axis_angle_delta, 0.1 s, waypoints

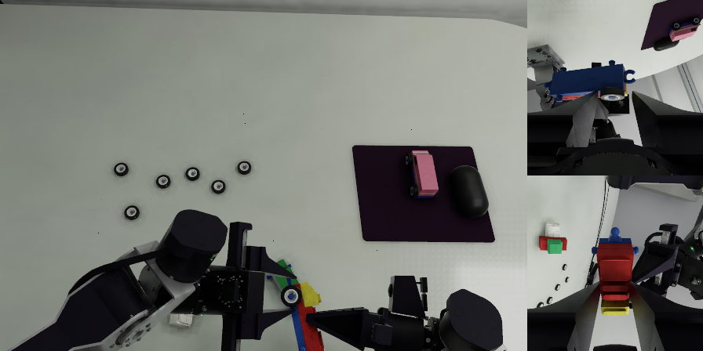R 160 -52 210, 14 99 -9, -25 12 96, 31. L 185 -12 239, 15 -79 -59, 97 0 25, 39. Camera 23 16 885, 46 2 -89, 5 -100 1

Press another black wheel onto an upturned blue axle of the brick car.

right position: 0.1 0.0 0.3; rotation: 0.30 -0.43 0.85 0.5; gripper: 1.7
left rotation: 0.58 -0.28 -0.77 0.2; gripper: 3.9
